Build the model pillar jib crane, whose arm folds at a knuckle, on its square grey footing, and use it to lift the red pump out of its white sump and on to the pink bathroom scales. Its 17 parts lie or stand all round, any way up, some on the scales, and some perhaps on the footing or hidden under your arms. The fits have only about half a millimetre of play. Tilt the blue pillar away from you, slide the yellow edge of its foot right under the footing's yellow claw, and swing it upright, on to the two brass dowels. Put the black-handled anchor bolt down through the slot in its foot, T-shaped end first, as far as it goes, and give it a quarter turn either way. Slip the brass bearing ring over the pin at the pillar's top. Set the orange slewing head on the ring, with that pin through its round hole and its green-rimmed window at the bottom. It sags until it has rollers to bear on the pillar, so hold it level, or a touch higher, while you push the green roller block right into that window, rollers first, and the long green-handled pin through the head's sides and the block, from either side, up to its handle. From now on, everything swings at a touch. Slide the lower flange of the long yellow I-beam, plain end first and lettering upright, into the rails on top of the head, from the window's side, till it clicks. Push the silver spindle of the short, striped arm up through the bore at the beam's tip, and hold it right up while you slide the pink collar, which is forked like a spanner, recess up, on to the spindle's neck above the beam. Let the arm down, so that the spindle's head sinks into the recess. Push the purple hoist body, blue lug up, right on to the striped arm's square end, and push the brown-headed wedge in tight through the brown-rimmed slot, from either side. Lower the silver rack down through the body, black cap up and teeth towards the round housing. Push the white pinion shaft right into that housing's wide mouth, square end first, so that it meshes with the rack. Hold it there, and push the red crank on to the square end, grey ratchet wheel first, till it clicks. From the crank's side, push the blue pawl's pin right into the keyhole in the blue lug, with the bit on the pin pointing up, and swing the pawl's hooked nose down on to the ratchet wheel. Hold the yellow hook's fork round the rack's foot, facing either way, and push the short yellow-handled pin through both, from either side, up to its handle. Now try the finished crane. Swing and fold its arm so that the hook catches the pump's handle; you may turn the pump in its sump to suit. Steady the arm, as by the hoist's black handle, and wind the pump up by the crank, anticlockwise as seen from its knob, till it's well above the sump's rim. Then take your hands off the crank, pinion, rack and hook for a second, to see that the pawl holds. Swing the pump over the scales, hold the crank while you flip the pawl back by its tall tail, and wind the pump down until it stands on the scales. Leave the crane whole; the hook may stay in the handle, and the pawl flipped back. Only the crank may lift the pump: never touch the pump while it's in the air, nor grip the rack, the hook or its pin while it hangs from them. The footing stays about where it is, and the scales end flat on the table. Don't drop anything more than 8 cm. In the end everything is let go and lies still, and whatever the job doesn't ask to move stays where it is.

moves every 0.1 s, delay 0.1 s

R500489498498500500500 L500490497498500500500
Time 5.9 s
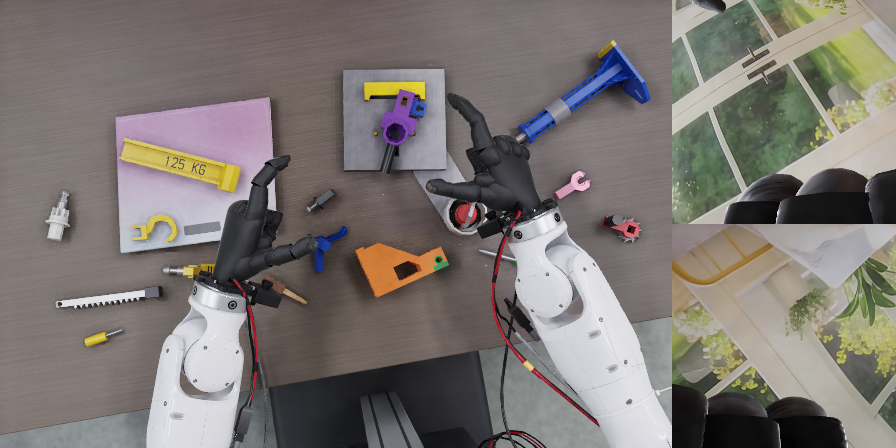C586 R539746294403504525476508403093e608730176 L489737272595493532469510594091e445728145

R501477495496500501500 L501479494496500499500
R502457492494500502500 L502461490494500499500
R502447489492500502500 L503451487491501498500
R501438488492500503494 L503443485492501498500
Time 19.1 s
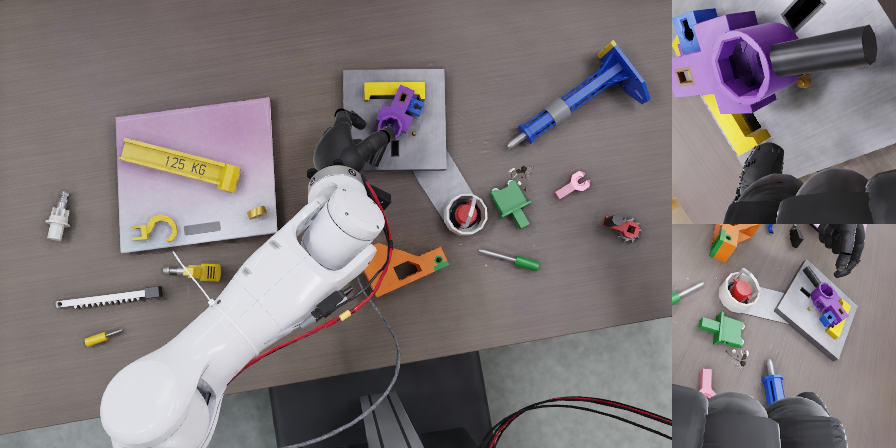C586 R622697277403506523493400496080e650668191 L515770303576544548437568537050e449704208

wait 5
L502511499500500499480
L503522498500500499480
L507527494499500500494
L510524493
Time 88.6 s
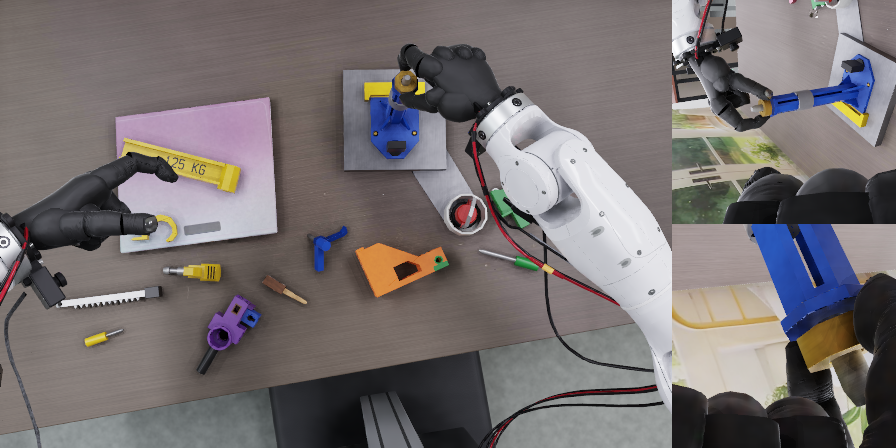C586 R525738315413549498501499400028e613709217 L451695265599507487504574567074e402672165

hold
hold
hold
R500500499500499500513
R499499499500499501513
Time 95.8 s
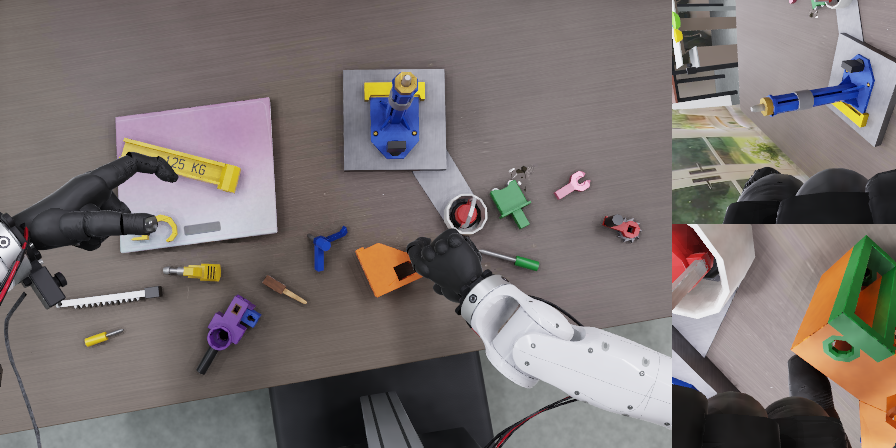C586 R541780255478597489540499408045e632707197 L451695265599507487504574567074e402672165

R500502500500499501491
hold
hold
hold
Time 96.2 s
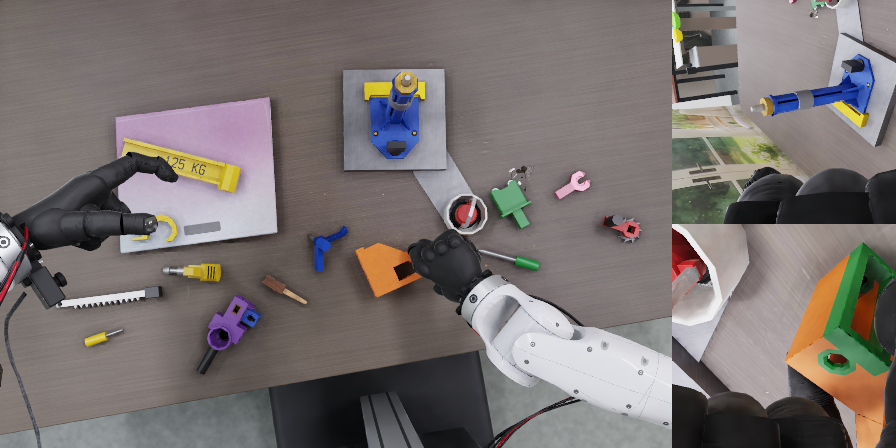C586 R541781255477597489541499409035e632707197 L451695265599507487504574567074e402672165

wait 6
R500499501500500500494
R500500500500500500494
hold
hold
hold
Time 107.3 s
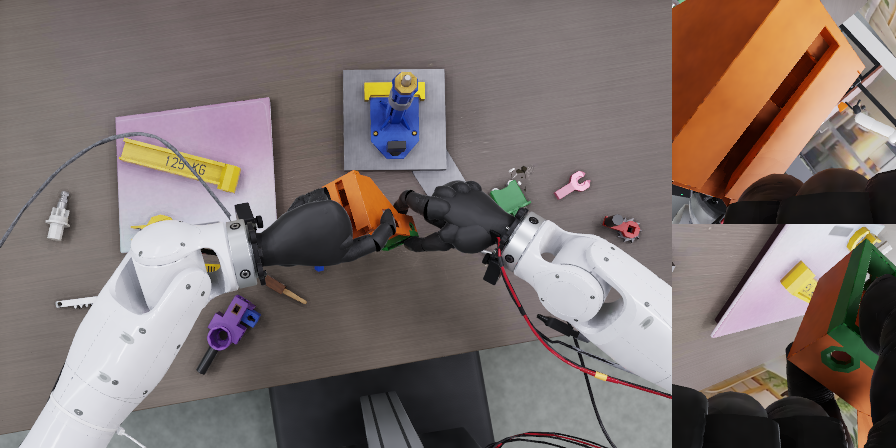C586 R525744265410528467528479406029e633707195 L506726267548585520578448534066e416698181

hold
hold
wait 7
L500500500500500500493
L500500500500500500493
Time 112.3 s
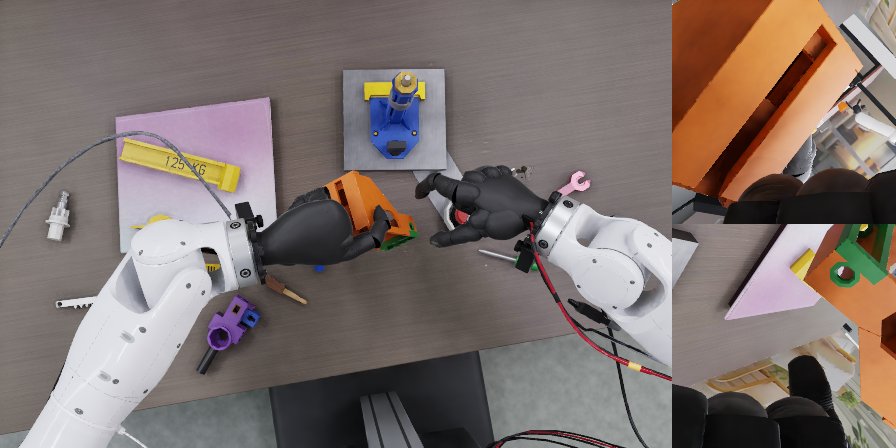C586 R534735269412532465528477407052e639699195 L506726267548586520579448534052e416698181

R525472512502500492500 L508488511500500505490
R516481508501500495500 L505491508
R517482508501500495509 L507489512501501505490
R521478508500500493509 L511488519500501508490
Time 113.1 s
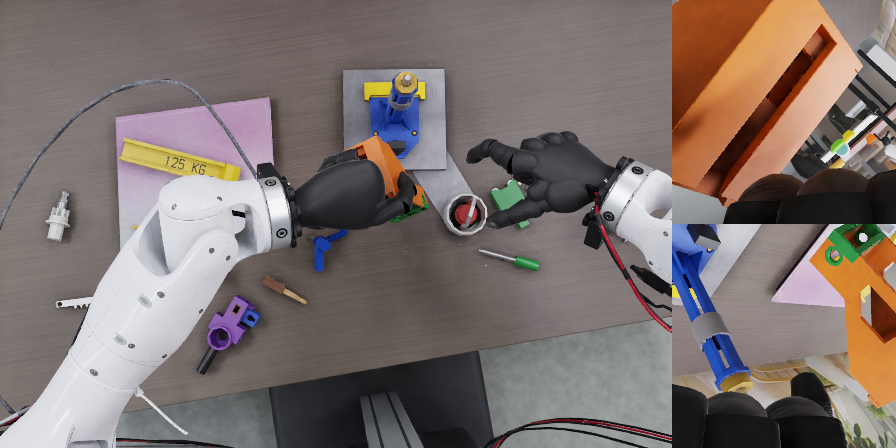C586 R551718275419548465524473407068e645686197 L513719278533593518587463533052e423694196

R526471513502500492500 L516489524501501511490
R517479510502500495500 L511492516501501507490
R517480509502501495500 L509494517501500507490e511477521
R522478509500500493500 L511499520500500510490e516472525
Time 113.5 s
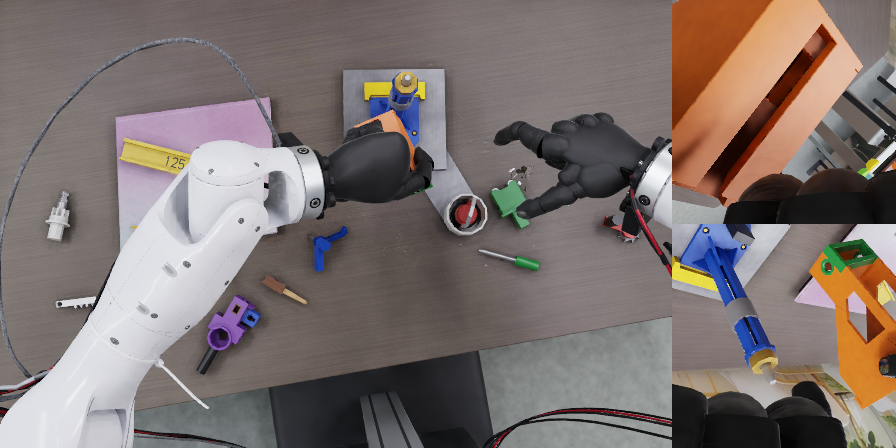C586 R559710278425556465522471407073e645682198 L517717285521596519591474533052e429688206

R526471513501500493500 L514497525501501512490
R517478511502500496500 L510497517500501507490
R516479509502501495500 L510500519500500508490
R520479508501500493500 L511504522500500510490e526473521
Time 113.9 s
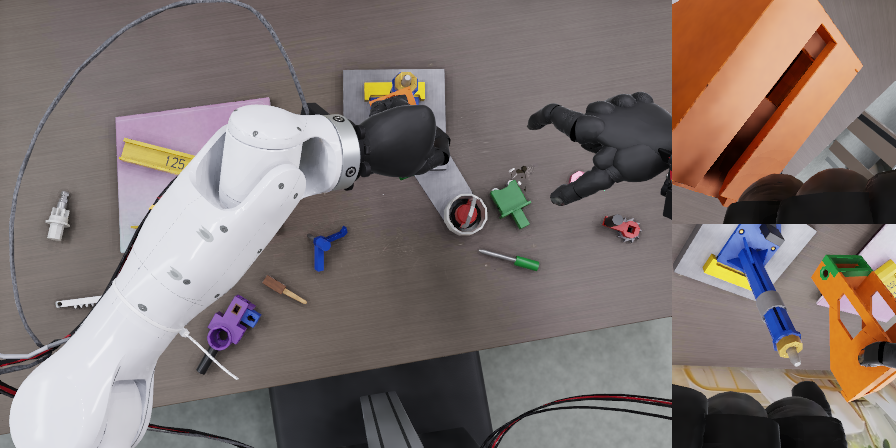C586 R567702281430562465520470407073e645679200 L522716293508598519594486532052e437680214

R520477510501500494500 L515503521501501510490e528469521
R513483508501500497500 L506502517501500509490
R505492504 L503504515501500505490
R501499502 L502505515501500504490
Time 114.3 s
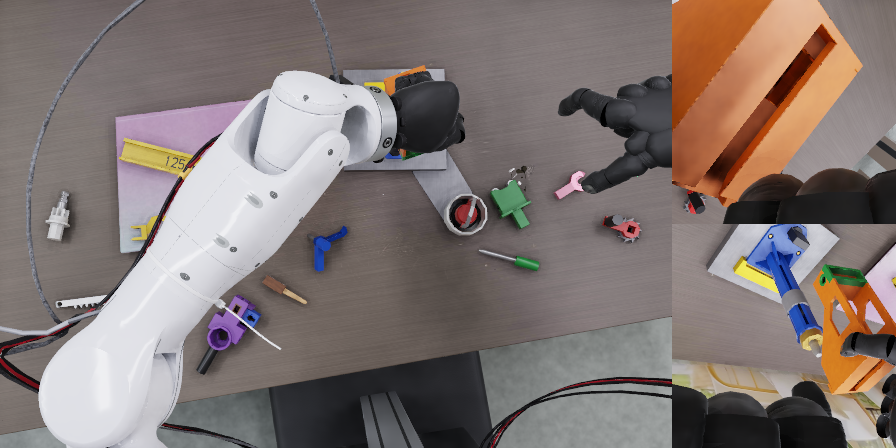C586 R573695284434567465518469407073e644678203 L527718300497598519595497531052e447672221

L502504513500500503490e516483507
L502502510e514481506
L498502511501500503490
L498503509
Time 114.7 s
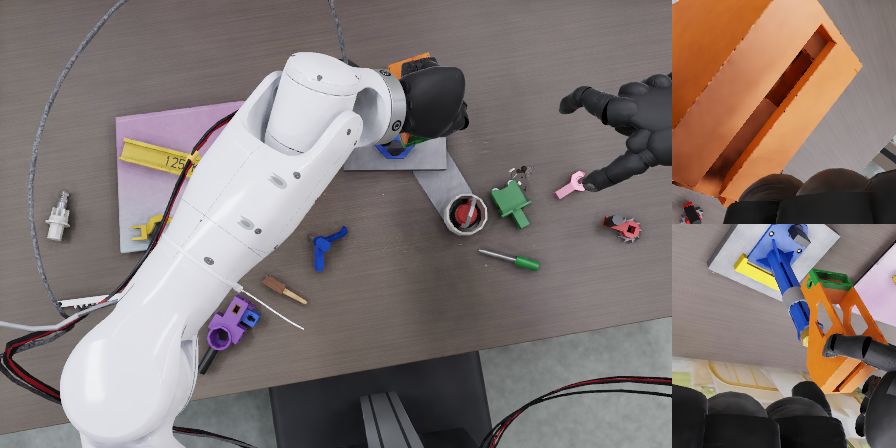C586 R573694284434567465518469407073e644678203 L528720304495598519595499531052e452667223

L499502507
L498501508
L498501508e509490503
L499501505e507488502
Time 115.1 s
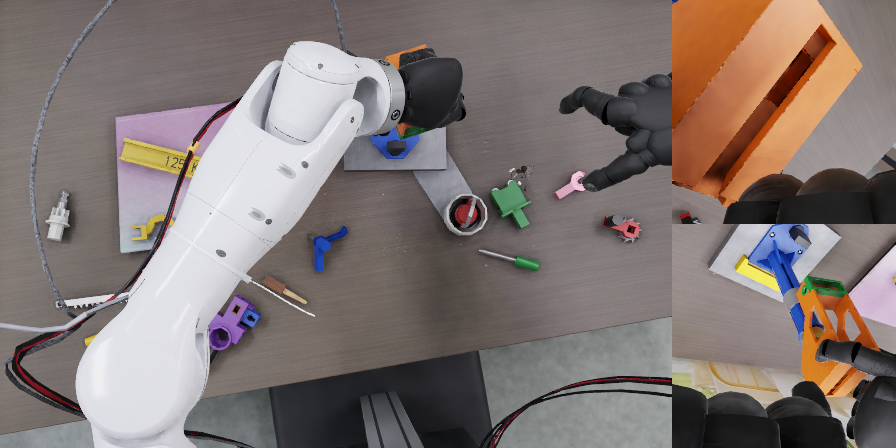C586 R573694284434567465518469407073e644678203 L528721307494598519595500530052e456666224

L497500504
hold
hold
hold
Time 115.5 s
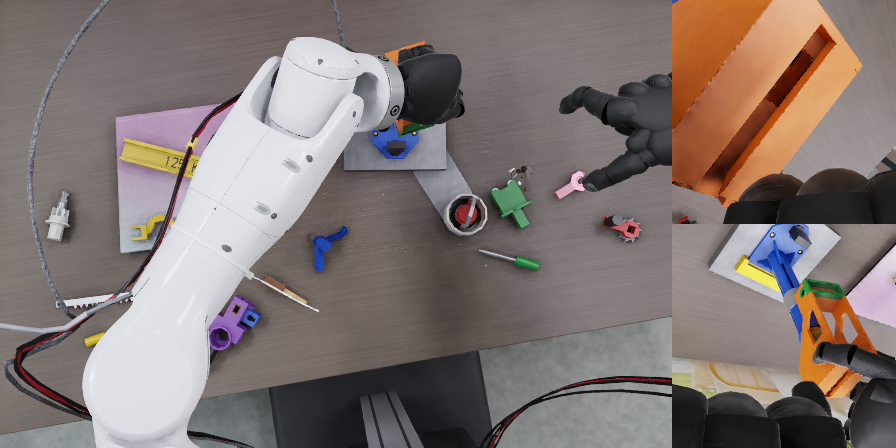C586 R573694284434567465518469407073e644678203 L527721308493598519595500531052e457664225

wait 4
L500501499
L500503499501500501490
L500505499
L499506499
L499507499
L499507499e501495500
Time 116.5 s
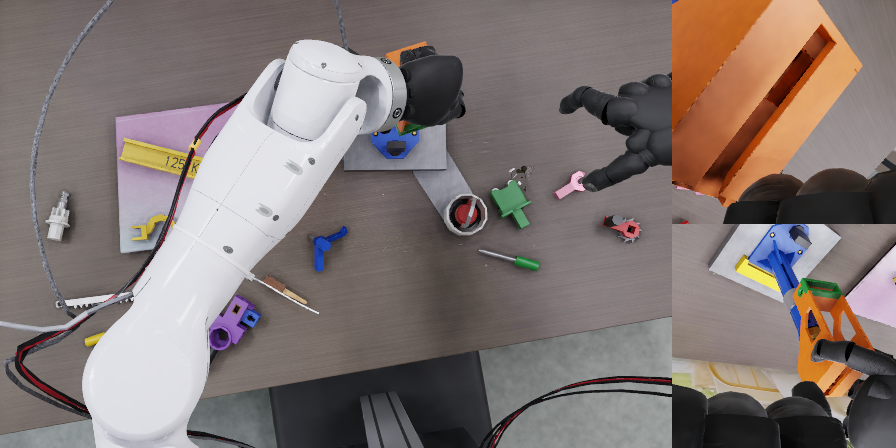C586 R574694284434567465518469407073e644678203 L527722308493598520595501531052e457664225

L499507499e501494500
L498506500
L500508499
L500509499
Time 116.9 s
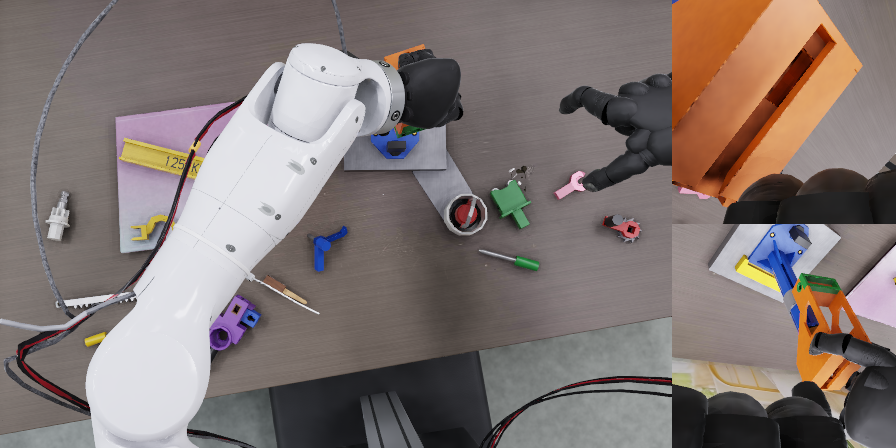C586 R574694284434567465518469407073e644678203 L527724308493598520595501531052e457663225

L500510499
L500509499
L500509499
L500510499
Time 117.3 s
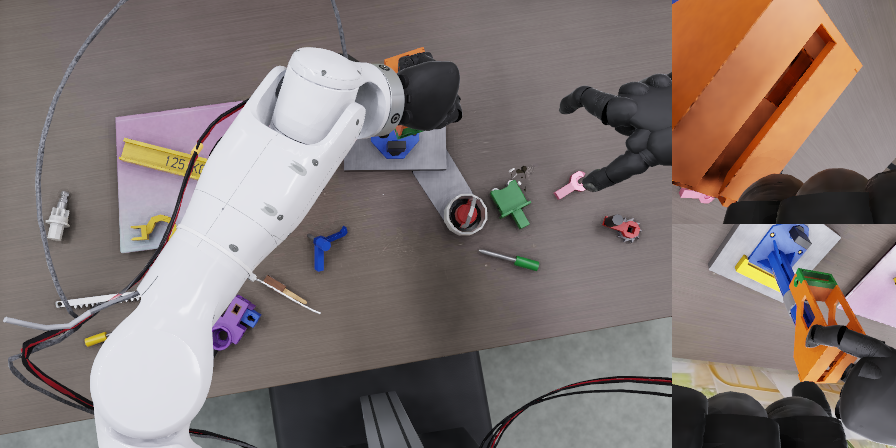C586 R574694284434567465518469407073e644678203 L527727308493598520595501531052e458664225

L500507499e503497501
L500504499e502496501
hold
hold
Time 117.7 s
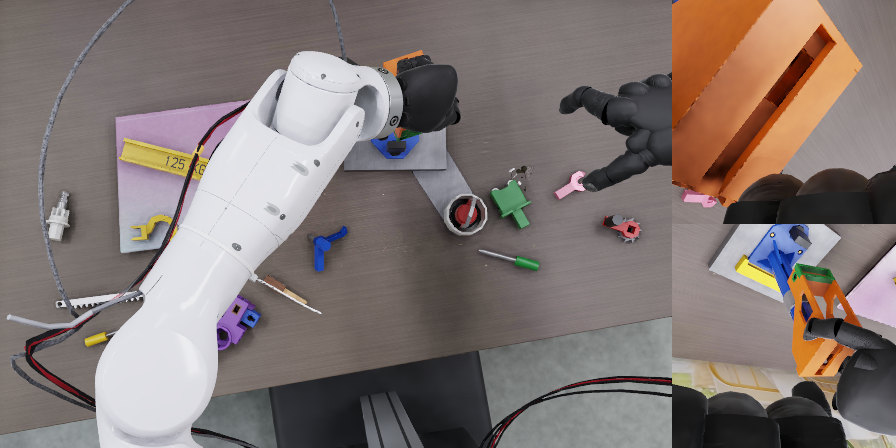C586 R574694284434567465518469407073e644678203 L527729308493598520595501531052e458664225

hold
R501508493504495499495
R503516487508490498495
R504523483509487498492
R504526483510486497494
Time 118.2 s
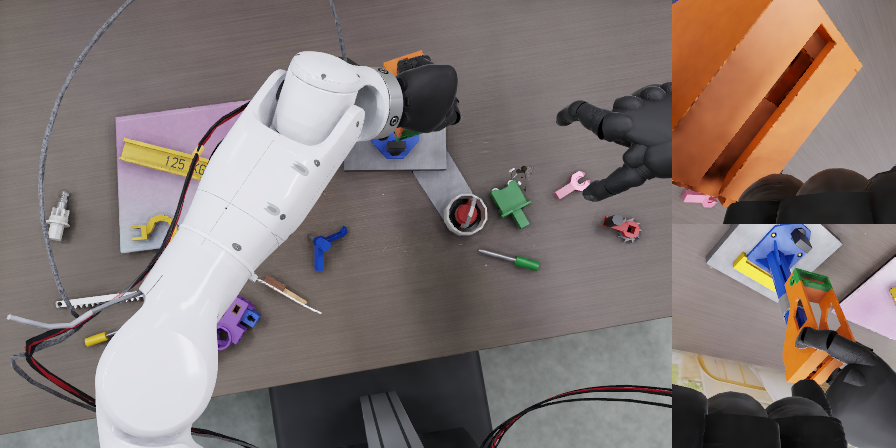C586 R574698282439571465527477407068e647676198 L527729308493598520595501531052e458664225

R504528483510485497492
R504528483510485497494
R504530484509486497492
R504530484509485497495
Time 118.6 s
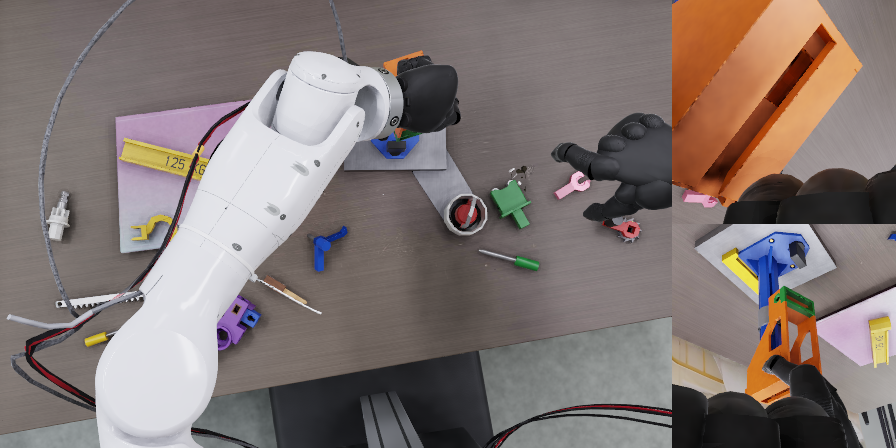C586 R575708276450579466547492412055e650669190 L527729308493598520595501531052e458664225

R503529485509485497500
R503529486509485497500
R502528487510485498500
R502528488510485498500
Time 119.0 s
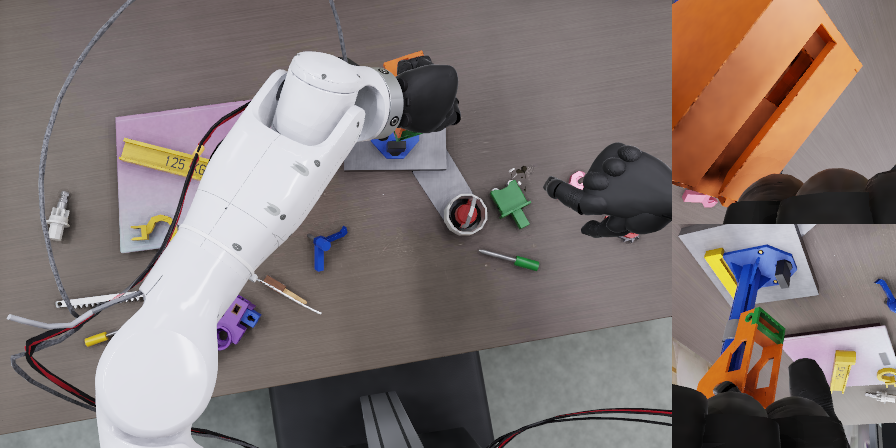C586 R576719271461587469565503424051e651665188 L527729308493598520595501531052e458664225

R503528489509486498500
R502528490509486498500
R502528491509485498500
R501527492510485498500
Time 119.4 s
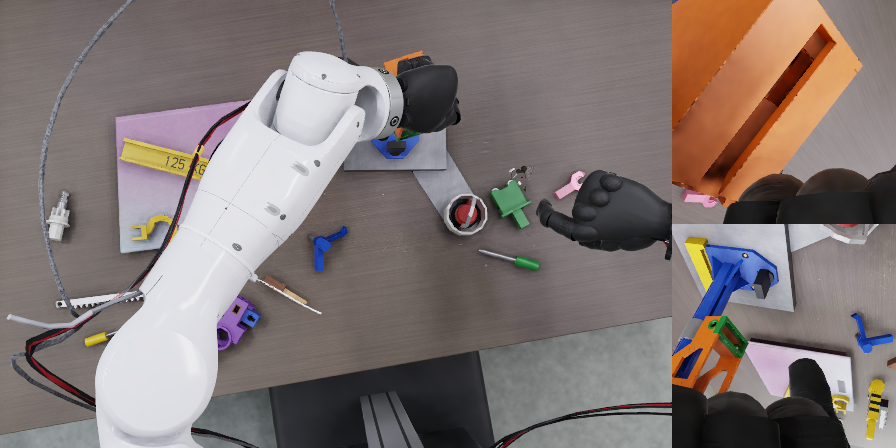C586 R577730267471593476581510442051e651666188 L527729308493598520595501531052e458664225

R501527494510485499500
R501527494510485499500
R501527496510486499500
R501527496510486499500
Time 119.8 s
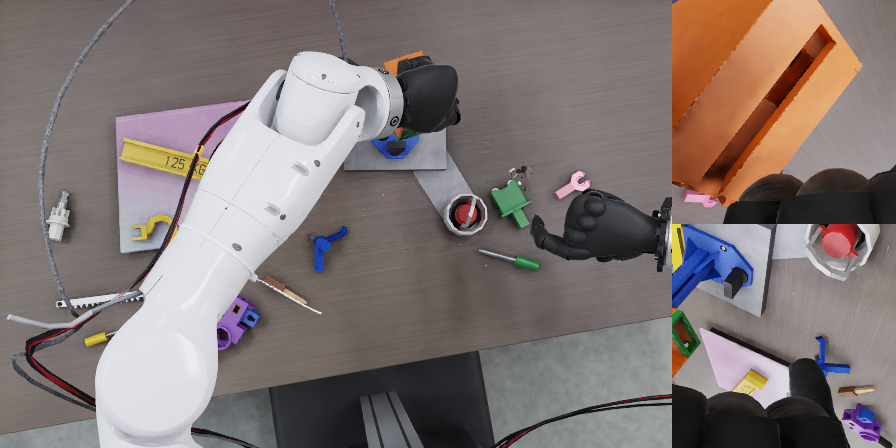C586 R578741265479597487592515464051e650672189 L527729308493598520595501531052e458664225

R501527497510485498500
R501528498510485498500
R500526501510486499500
R501526502510486499500
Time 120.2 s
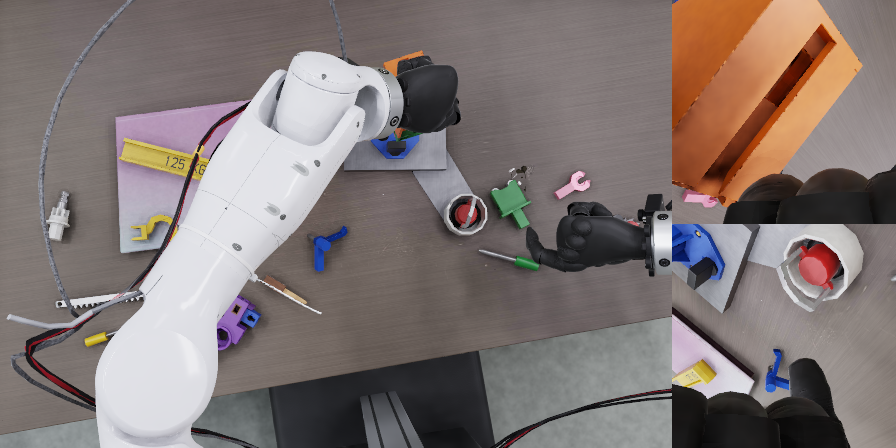C586 R579753265485599498598515488051e648679191 L527729308493598520595501531052e458664225

R501526503510485499500
R501527503510485499500
R501527505511485499500
R501527505511485498500
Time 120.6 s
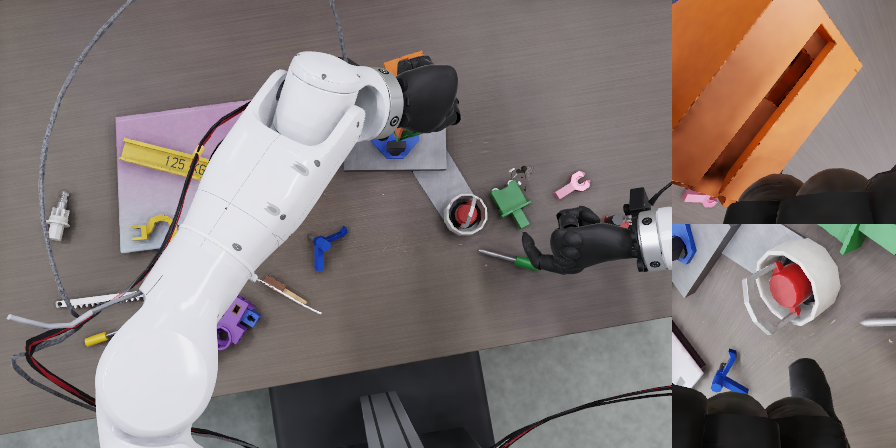C586 R580764266487599511598512513051e645687194 L527729308493598520595501531052e458664225

R500515503506492499500
R499512504504493500500
R501515505506491499500
R500516505506492499500
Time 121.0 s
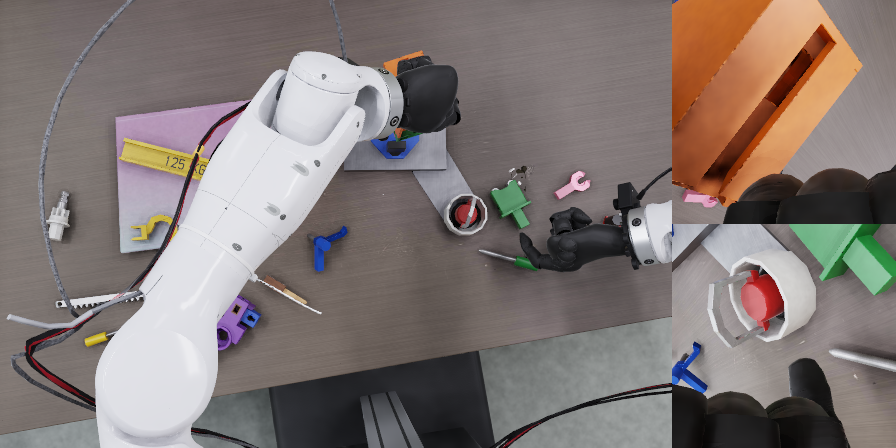C586 R581771267487597520596507529051e642692198 L527729308493598520595501531052e458664225

R500509503504495500500
R500507503503496500500
R501508503503495499500
R500507503502496500500
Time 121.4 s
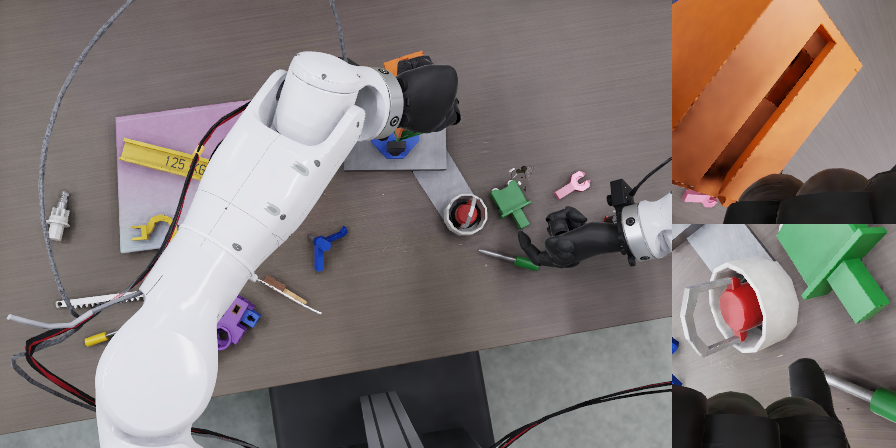C586 R581776269487596525593503537051e639695200 L527729308493598520595501531052e458664225

R499506503502496500500
R500506502503496499500
R500506502503496500500
R500505502502497500500
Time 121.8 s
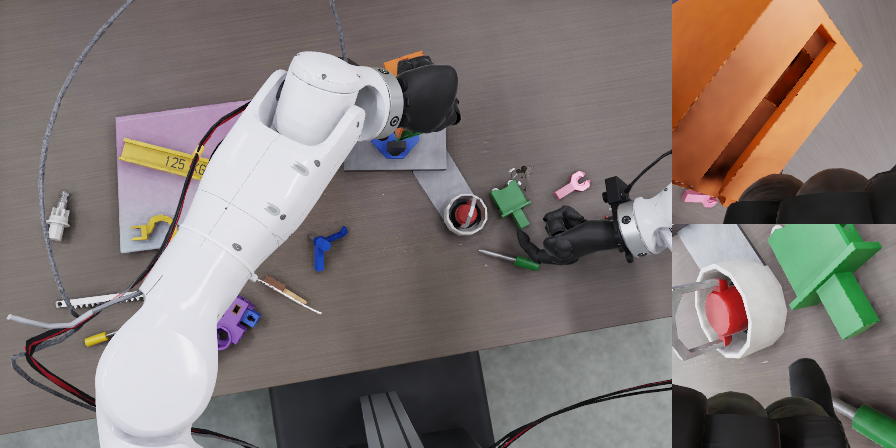C586 R581779270486595528591501542051e637697202 L527729308493598520595501531052e458664225

R500503501
hold
hold
hold
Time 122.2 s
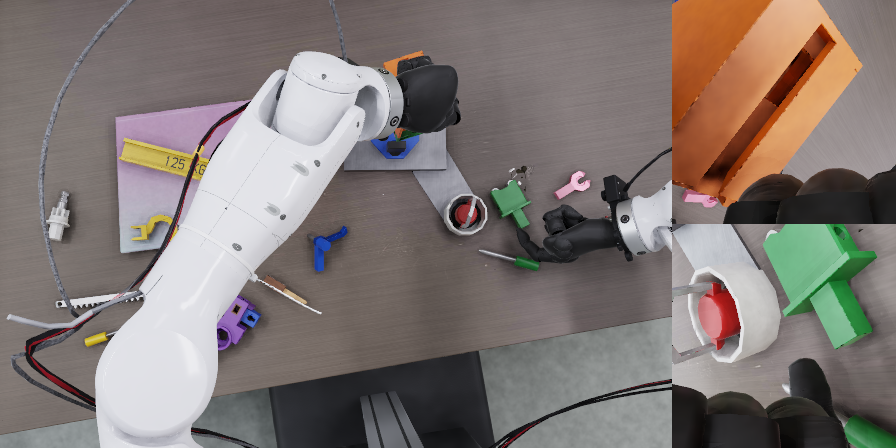C586 R581780271486595529590500544051e636698203 L527729308493598520595501531052e458664225

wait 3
R493507498500499500479
R486514497500499500479
R485517499499500501494
R490518501
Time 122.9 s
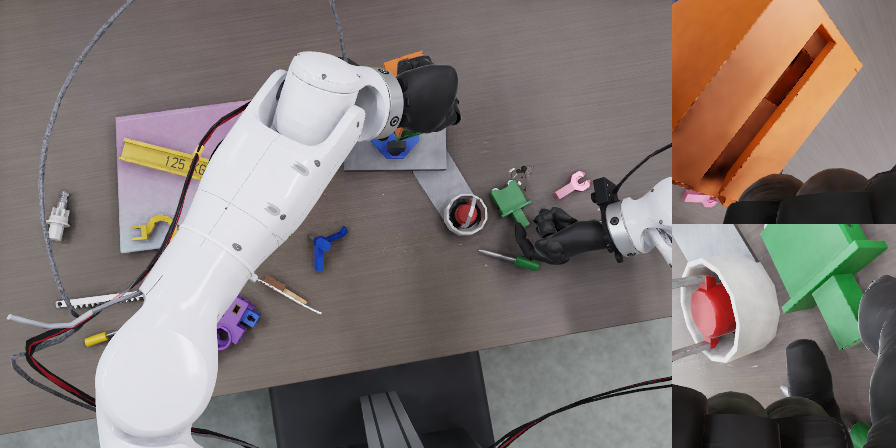C586 R578783270485595529589501545028e634700203 L527729308493598520595501531052e458664225

R495515503
R497511503
R499507503500500500492
R500505501500500500492
